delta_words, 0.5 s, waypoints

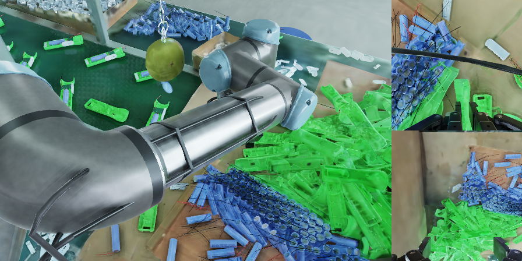R 342 356 63, 23 88 42, -90 3 43, 87. L 145 652 501, 3 98 -18, -9 18 98, 15. Camera 773, 0 77 64, 100 0 0

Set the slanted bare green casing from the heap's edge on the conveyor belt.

L right 53 down 70 away 62 tipnear 4 ccw 1 tipright 1 close 1
